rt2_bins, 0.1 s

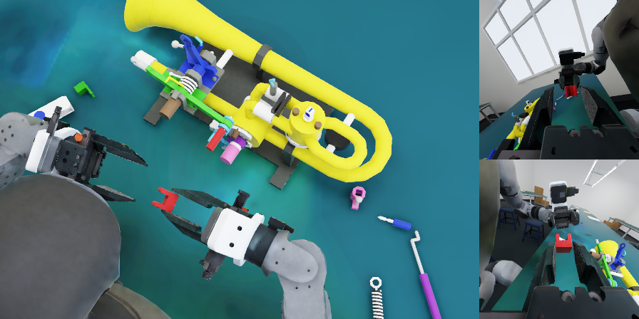R 178 -13 216, 7 100 -3, 96 -6 27, 24. L 178 43 238, -3 -98 18, -93 -4 -35, 41. Camera 6 -175 949, 33 14 -93, 40 -92 0

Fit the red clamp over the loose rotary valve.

0 128 128 131 130 126 130 240 128 128 128 128 128 128 133
